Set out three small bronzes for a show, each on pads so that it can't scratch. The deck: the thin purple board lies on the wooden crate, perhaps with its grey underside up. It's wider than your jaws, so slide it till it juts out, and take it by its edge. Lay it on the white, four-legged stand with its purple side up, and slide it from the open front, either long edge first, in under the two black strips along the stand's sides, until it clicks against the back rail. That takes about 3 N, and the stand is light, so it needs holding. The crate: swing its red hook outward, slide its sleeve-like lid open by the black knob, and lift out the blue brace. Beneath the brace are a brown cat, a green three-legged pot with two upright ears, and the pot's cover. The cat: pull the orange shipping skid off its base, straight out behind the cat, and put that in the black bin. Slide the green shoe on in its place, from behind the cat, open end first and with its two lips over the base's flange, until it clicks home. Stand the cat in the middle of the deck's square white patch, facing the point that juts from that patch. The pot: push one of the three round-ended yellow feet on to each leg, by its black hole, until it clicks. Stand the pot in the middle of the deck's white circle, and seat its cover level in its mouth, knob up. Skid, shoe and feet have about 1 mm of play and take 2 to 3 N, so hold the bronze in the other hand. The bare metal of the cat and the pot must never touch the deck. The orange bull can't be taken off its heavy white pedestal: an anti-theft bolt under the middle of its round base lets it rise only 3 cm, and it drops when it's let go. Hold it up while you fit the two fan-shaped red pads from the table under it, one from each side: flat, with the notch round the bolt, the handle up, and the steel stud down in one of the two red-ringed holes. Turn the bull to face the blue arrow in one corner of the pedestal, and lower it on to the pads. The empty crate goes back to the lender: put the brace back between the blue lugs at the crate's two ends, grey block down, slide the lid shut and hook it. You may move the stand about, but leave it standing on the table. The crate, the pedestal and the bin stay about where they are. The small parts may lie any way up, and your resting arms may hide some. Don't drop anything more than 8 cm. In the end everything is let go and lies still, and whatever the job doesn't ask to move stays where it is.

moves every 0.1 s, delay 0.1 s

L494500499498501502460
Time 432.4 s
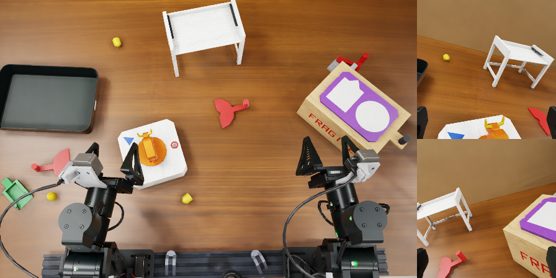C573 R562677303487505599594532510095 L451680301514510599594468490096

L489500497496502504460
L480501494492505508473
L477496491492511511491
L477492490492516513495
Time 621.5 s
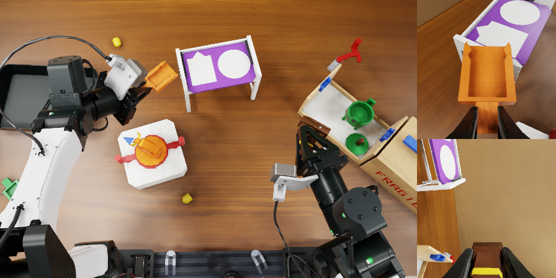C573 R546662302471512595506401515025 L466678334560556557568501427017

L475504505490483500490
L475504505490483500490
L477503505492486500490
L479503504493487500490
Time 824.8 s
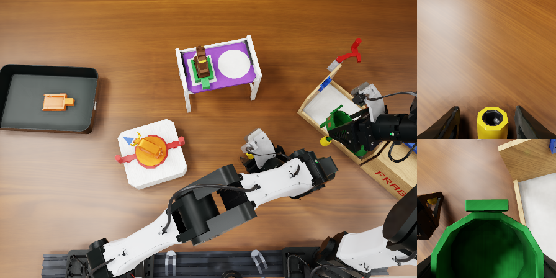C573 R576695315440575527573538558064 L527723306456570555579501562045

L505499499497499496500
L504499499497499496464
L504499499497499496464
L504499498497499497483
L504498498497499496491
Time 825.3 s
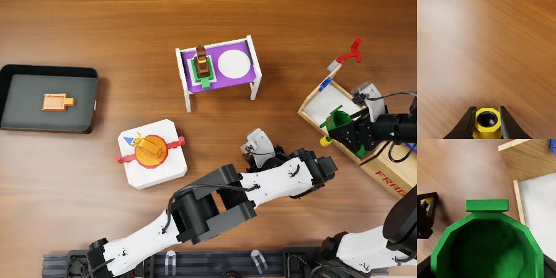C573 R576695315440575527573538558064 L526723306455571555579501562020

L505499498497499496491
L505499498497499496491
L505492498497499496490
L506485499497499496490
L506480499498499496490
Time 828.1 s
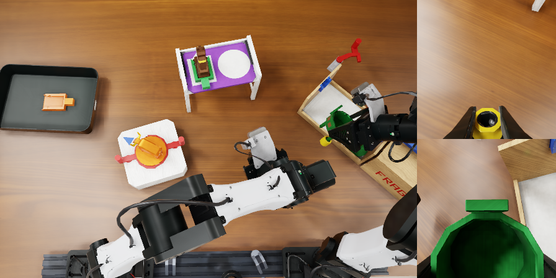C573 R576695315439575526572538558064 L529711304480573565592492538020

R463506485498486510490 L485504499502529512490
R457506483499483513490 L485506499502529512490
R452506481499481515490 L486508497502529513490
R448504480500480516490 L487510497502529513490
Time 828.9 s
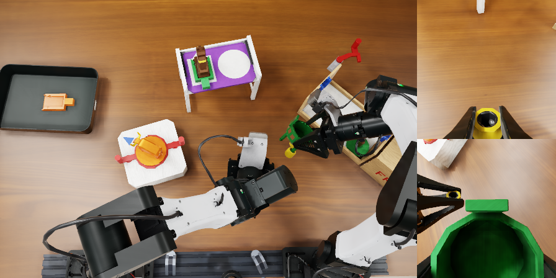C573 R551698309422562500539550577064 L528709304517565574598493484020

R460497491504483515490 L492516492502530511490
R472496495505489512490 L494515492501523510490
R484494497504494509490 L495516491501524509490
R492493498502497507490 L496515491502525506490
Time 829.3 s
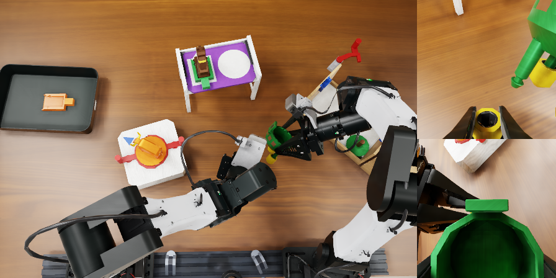C573 R541699307416553488520551583064 L526711303532564570592498460020

R494494498501499505490 L494515491503528506490
R495496498501499504490 L495516489503530507490
R495496498500499504490 L498514489502529507490
R495496498500499503490 L501510489502528506490
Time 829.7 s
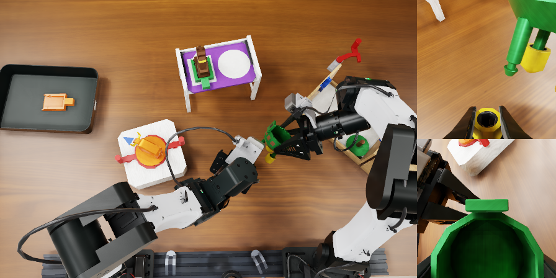C573 R540698307415552487518551584064 L525712303546562564580502440020

R496497498 L504503492502521504490
R497498498 L505500494502515502490
R499499498 L505498497501509501490
L505498500501506501490
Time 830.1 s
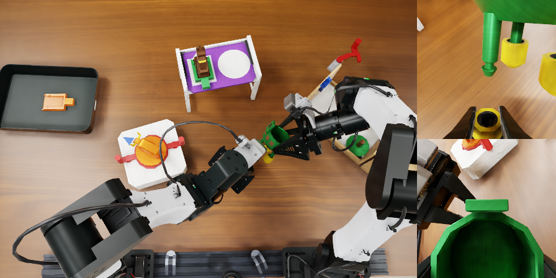C573 R539698307414550487517551585064 L526712303555562556569505427020

L505496502501504500490
L507492505502504499490
L507492505502503499490
L506493505502503500490
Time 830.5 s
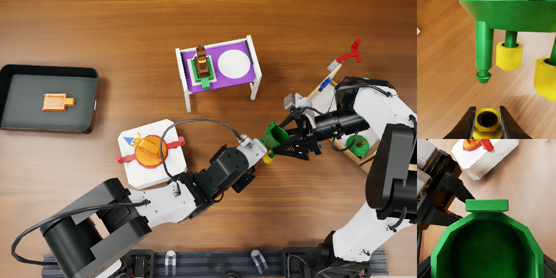C573 R539697306414549487516551585064 L527711303556562555567505426020

L505495503
L503496502
L502497501
L502498501
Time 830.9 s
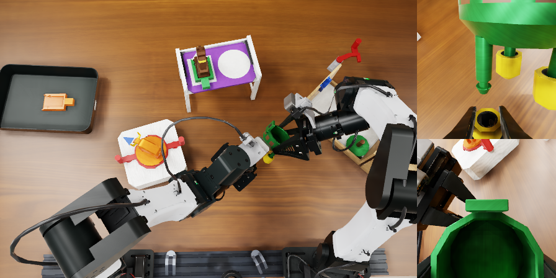C573 R539697306414549487516551585064 L528710304556562555566506425020

L503498501
L502499501
L502499501
L502499501
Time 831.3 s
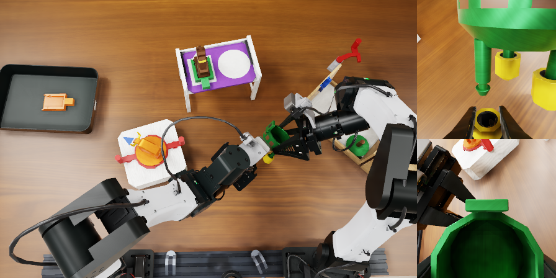C573 R539697306414549487516551585064 L528710304557562554565507424020

L502499501
hold
hold
hold
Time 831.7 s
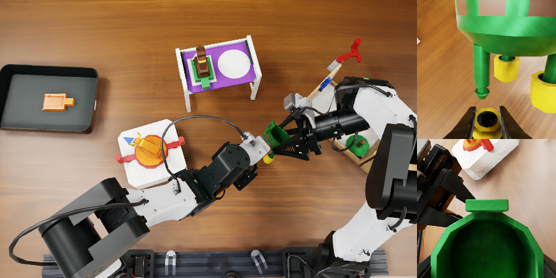C573 R539697306414549487516551585064 L529709304557562554564507424020

L501497505501498500506
L502492509503497500500
L503489511503496500500
L502491511503496501500
L498498505501498502500
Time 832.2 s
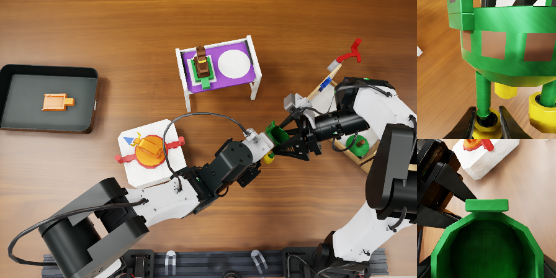C573 R539697306414549487516551584064 L531706306559559555565507424020

L496504500
L496506498499500502500
L496506498
L496506498
L495506499499499503500
L495506498
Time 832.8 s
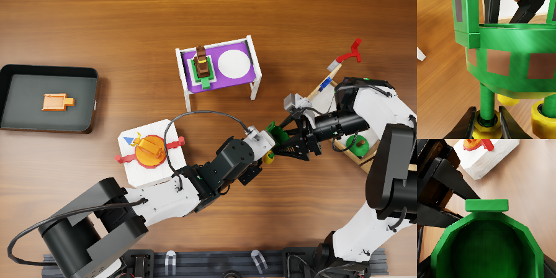C573 R539697306414549487516551584064 L531705307558559556565507424020

L496505499
L497503499
L498503499
L498503499
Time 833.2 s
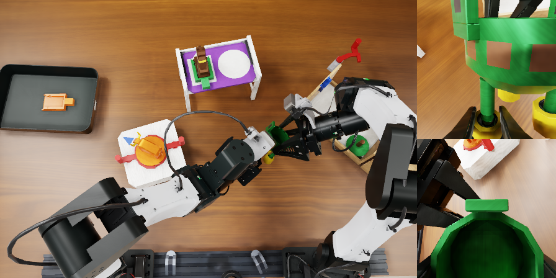C573 R539697306414549487516551584064 L531706306558560556565507424020

L498502499
L498502500
L499502500
hold
hold
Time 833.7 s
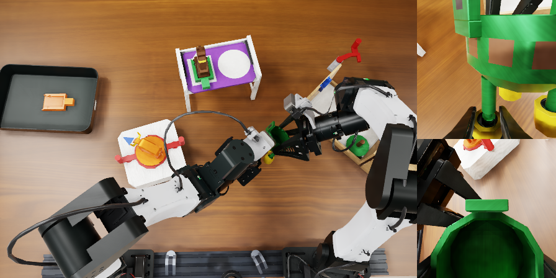C573 R539697306414549487516551584064 L531706306557560556565508425020

L499502499
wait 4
L499502499
hold
L499502499
L500501499
hold
hold
L502498500
L503496499
L505494500
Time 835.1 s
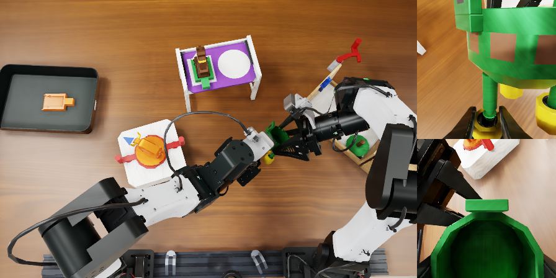C573 R539698306414550487516551584064 L530707306556561556565508425020

L507490502500500499500
L507488503
L509485504501500496500
R500502499 L514476508504500493500
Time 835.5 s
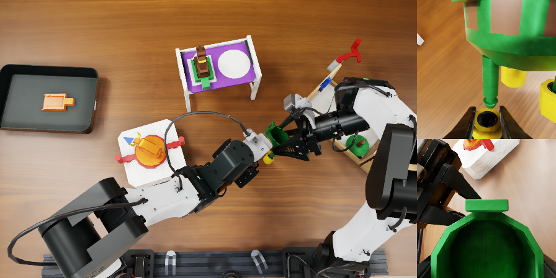C573 R539698306414550487516551584064 L529709305554564554565509425020

R501504497499499498490 L517467510506500491500
R501506495498498497490 L521460512507501488500
R501507494498498497490 L522455513508501487500
R501508494498497497490 L522452513508501487500
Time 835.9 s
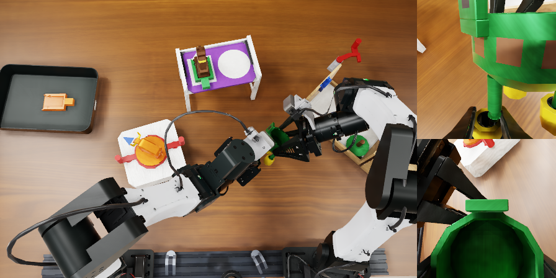C573 R539698305415550486516552584064 L530707306556562555565508425020

R501509492497497496490 L525445515510501484500
R502511490496496495490 L529437518512501482500
R502513488496495494490 L532430520513501480500
R502513489496495494490 L531430520513500480500
R502513488496495494490 L531431519513500481500
R501513488496495495490 L531432519512501481500
R501513488496495495490 L531431518512501481500
R501513488496495495490 L531431518512501481500
R501513488496495495490 L531431519512501481500
R501513488496495495490 L531431518512501481500
R501513488496495495490 L531431519512501481500
R501513488496495494490 L531431519512501481500
R501513488496495494490 L531431519512501481500
R501513488496495495490 L531431519512501481500
R501513488496495495490 L531431519512501481500
R501513488496495495490 L531431519512501481500
R500500500500500500490 L500500500500500500500
hold
L502497501
L502497500
L504497498
L505497496
L506497496
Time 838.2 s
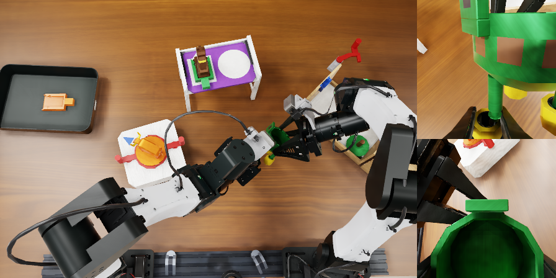C573 R539698306415550486517552584064 L530707306556562556566509425020

L506497495
L506497496
L505497497
L504496498
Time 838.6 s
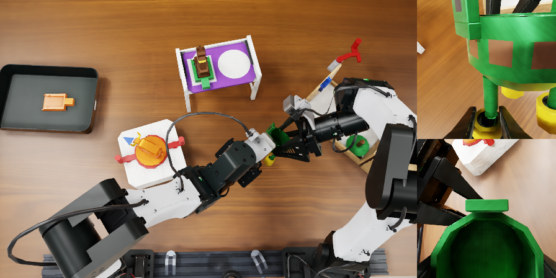C573 R539698305415551485517552584064 L530707305556562556565509425020

L504496499
L504496498
L503497499
L503497500
L501498500
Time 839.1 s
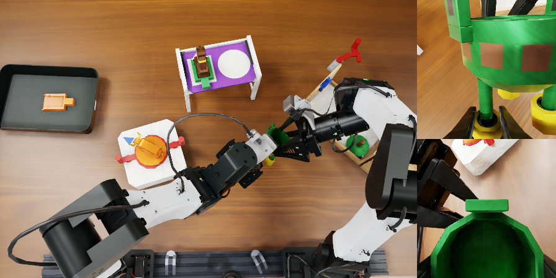C573 R539698305415551485517552584064 L531707305556561556565509424020

L501498500
hold
hold
L501498500
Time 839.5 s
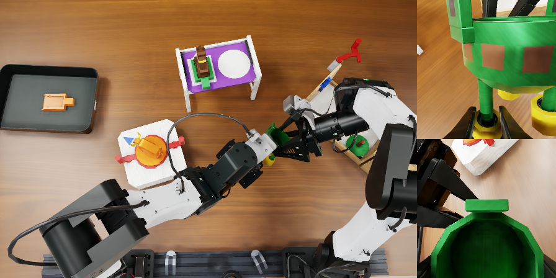C573 R539698305415551485517552584064 L531707305556561556565509425020

L501498500
L501498500
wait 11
L501497502
L503495502501501498500
L504493503
L504492504502500497500
L504493503502500497500
L504494503
R500502498500499499490 L505492503501501497500
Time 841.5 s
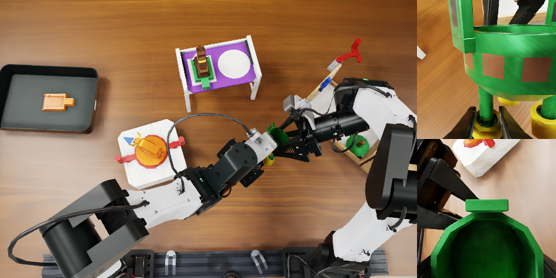C573 R539698305415550486516552584064 L532705306557559557566509425020

R501504497499498498490 L507487504501501496500
R501506495499498497490 L508483507501501494500
R501507494498497497490 L510478509502501493500
R501508493498497496490 L513473510503501492500
R501509492498496495490 L516468510503502490500
R500510490497495495490 L519463512504502489500
R501511489497495494490 L520460513504502488500
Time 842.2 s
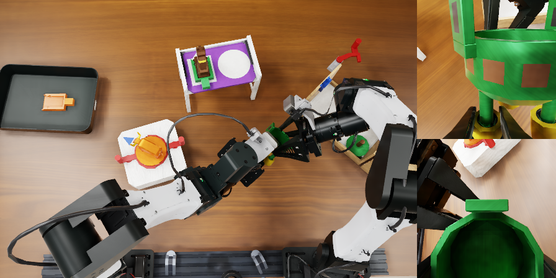C573 R539698305415550485516552584064 L532705306557558558566509425020

R501511490497495495490 L518463512504502489500
R501511490497495495490 L518463512504502489500
R501509492497496495490 L515468510503502490500
R500508493498497496490 L514472509502502492500
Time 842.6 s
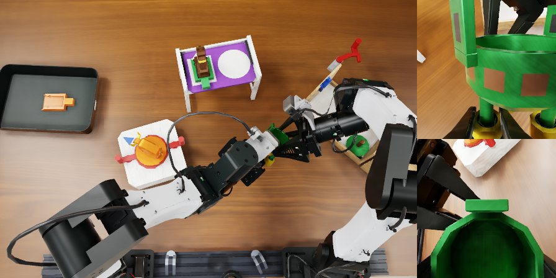C573 R539698305415550485516552584064 L532704306558558557566508425020

R500507494498497497490 L512476508502502493500
R500507494498497497490 L512476508502501493500
R500506495498497497490 L511478507502501494500
R501505496499498497490 L510481507501501494500
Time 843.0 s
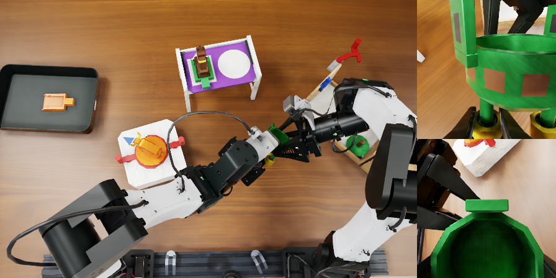C573 R539698305415550485516552584064 L532704306558559557566508425020

R501505497499498498490 L509484506501502495500
R501504497 L508486505500502496500
R501503498500499498490 L507489504500502497500
R501503498 L507488504500502497500
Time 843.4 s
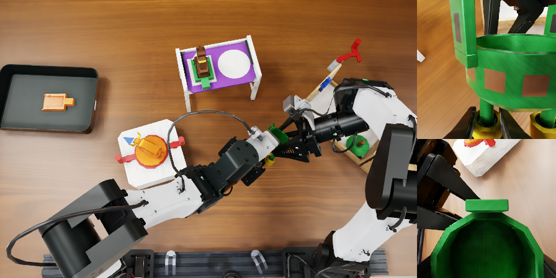C573 R539698305415550485516552584064 L532704306557559557566508425020

R501503498 L507488505500501496500
R501503498 L507488505500501496500
R501503498 L507488505500501496500
R501503498 L507488505500501496500
R501503498 L507488505500501496500
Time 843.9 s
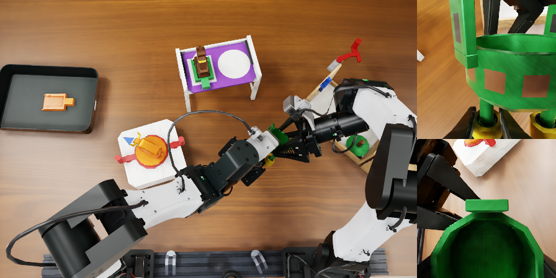C573 R539698305415550485516553584064 L532704306557560556566507425020

R500503499 L507488505501501496500
R500502499 L507488505501501496500
R500502499 L506488505502501497500
R501502498 L506488505502500497500
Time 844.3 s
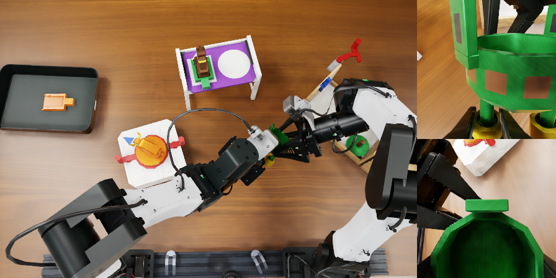C573 R539698305415550485517553583064 L533705306558561555565506424020

R501502498 L506489504503500497500
R501502498 L506489504503500497500
R500503498 L506489504502500497500
R501502499 L504492503502500498500
R501501499 L503494502
R501501499500499499490 L503495501
R501501500 L501498500501501499500
R501500501500500500490 L500501499
L499501498500501500500
L499502498
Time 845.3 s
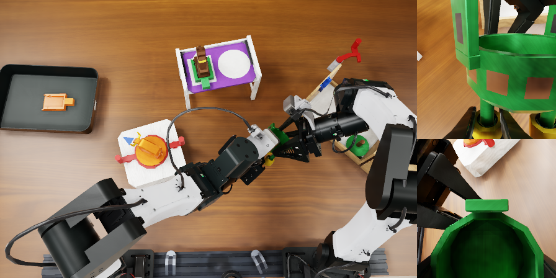C573 R539698305415550486517552584064 L533704306558561554565505424020

L499502498
L499502498
L499502498
L499502498
L499502498
L499502498
L499502498
L497505496499500502500
L495509495498500503500
L493512494497500505500
L491515492496500506500
L491515492496500506500
L491514493496500506500
L491514494497500506514
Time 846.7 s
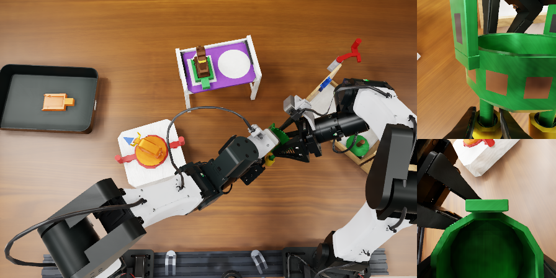C573 R539698305415550486517552583064 L533704306558561553565505424020

L490514494497500505511
R500499502 L490515494497499505506
R499498502 L488520493497499507500
R499498502 L488519493497499506500
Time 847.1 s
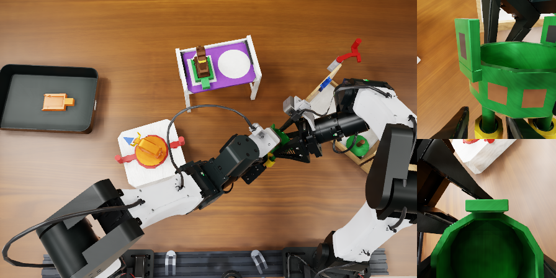C573 R540699305416551485517552583064 L533703306559561553564504424031

R499497502 L488519493497499506500
R499497502 L486514491498499504500
R499497502 L485508489500499502500
R499497502 L485498487502500498500
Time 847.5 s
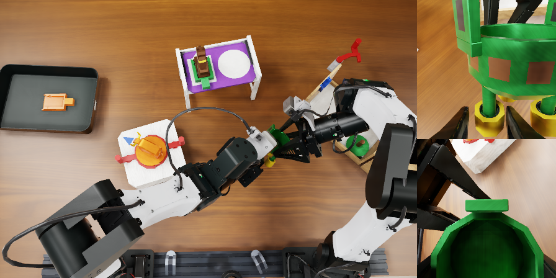C573 R540699305416551485517552584064 L531706304557564552564505424031

R499497502 L485490487504500495500
R499497502 L489493491503499497500
R499497502 L494499495
R499498502 L497503498
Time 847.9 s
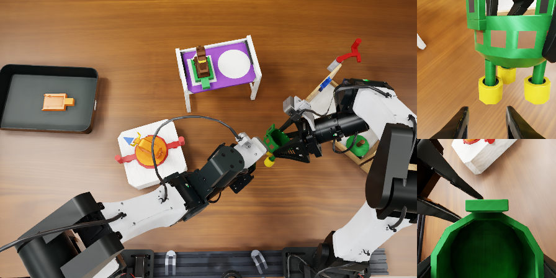C573 R539699305415551485517552584064 L527703301560559554564504424031

R499498501 L497505498
R500499501 L498504498
L499502498
hold
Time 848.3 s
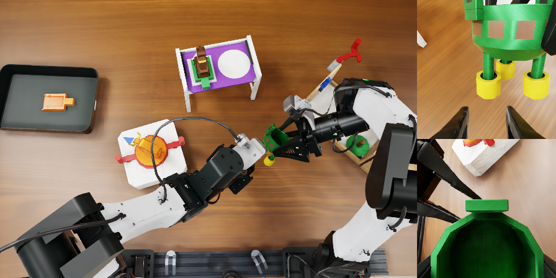C573 R539698305415550485517552584064 L526704301559560554565505424031

hold
hold
hold
hold
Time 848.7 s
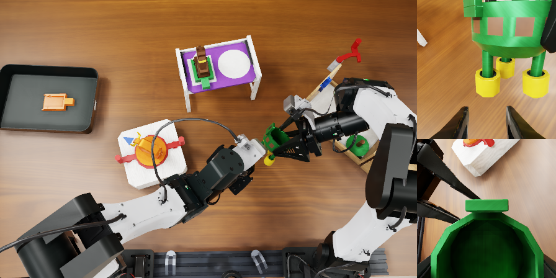C573 R539698305415550486517552584064 L526704301559560554565505424031

L494499502500500499500
L489497504
R497492503503499497490 L481492504502499497500
R494484507505498495490 L475487504503498496500
R491473512506500493490 L468485501503498496500
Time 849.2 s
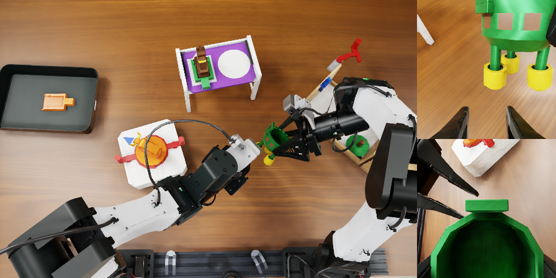C573 R539698306415551485516551584064 L522702301559558557567505426031

R491465516506503491490 L465483500503499496500
R495471512504504492490 L473488499502500498500
R495471513503505491490 L475491498502500499500
R494470515502506490490 L475492497502501499500
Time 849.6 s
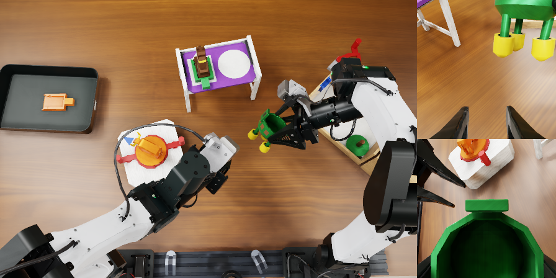C573 R535688311418556490519544588064 L512696301559551562571504430031

R492464518503506490490 L470490498502500498500
R490466524502508488490 L468486498503500497500
R489472529500509487490 L466485497504500497500
R492482525498509488490 L473488497503501498500
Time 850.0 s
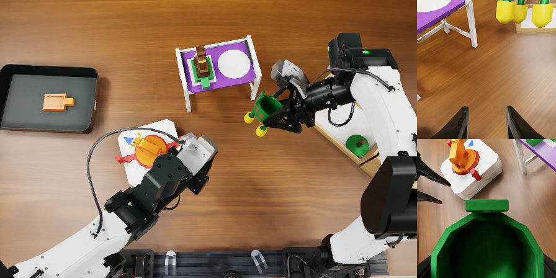C573 R531678318423563496526538589064 L501690301558546567575503433031

R492486527499510487490 L476489496503501498500
R492490530500511486490 L475491496502501498500
R491488532502511485490 L474490496502501498500
R490490535504512484490 L473488496503502497500
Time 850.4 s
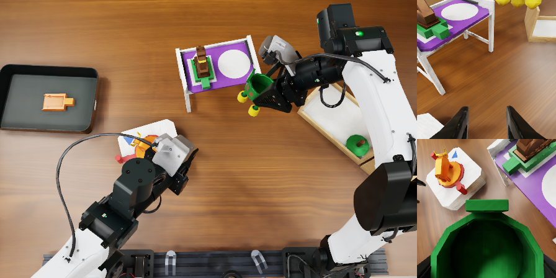C573 R526670327429571502535532588064 L490685301556541572578502438031

R490495540505513483490 L472487495503502497500
R492501536505512484490 L477489494503503498500
R493509538506512484490 L479488494503504497500
R494512539507512484490 L480488495503504497500
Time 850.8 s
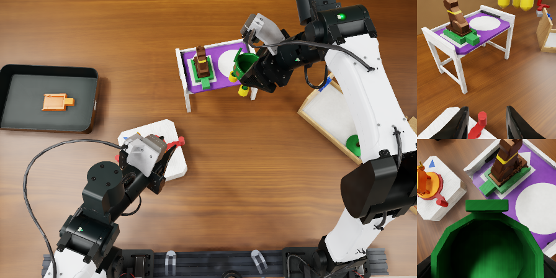C573 R521667337440579511545523586064 L479679301554534577582502443031

R495513538507512485490 L483489495502504497500
R499511530506511488490 L491490494502505498500
R501509527506510489490 L500492495501506499500
R502506526507509490490 L504493496501506499500
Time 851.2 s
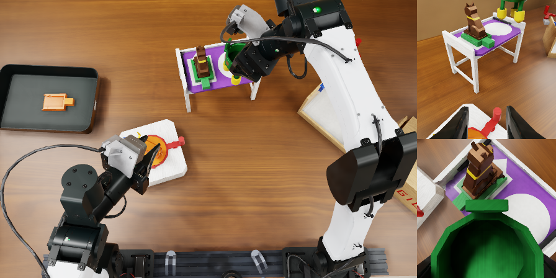C573 R517670345450585518553514584064 L471676301553530579583500445031

R501505525507508491490 L504494498501505500500
R502505522507507492490 L502495499501504500500
R503504521507507493490 L502495499501503501500
R503503520507507493490 L501495499501503501500
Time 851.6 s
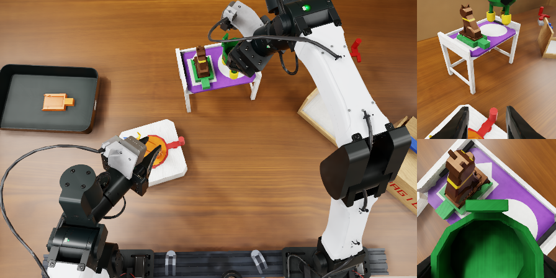C573 R516672349455587522557508582064 L472676300555530578582499443031

R502502520506506493490 L501495500
R502502519506506494490 L501494501
R502502517505506494490 L501495501
R504501514505505495490 L500497501
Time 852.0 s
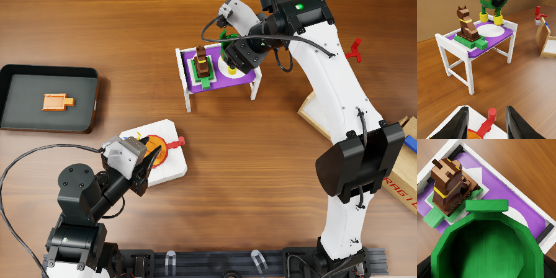C573 R515673352459588525559504581064 L472675300557530577581500441031

R504500513505504496490
R505500511504504496490
R504499511504504497490
R504499511504504497490
R504499511504504497490
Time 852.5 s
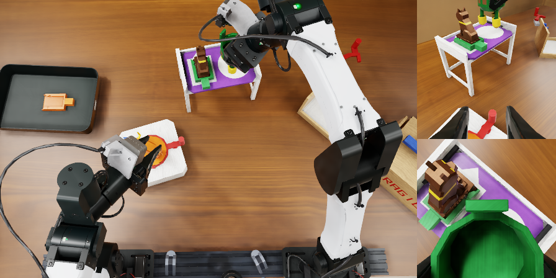C573 R515674353460588526560503580064 L473675300557529577580500440031

R504500509504503497490
R503500506503502498490
R501500502
hold
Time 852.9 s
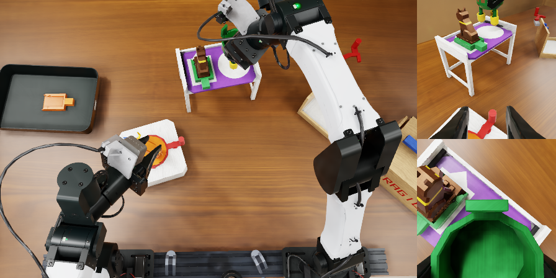C573 R516673356463588531562498579064 L473675300557529577580500440031

hold
hold
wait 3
R501498493500499501490
R501494488500499502490
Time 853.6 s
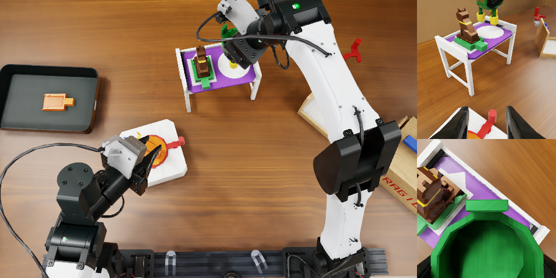C573 R516674356464588531562498578064 L473675300557530577580500440031

R501498488
R500495491502499504490
R499494494503499504490
R499497493502499503490
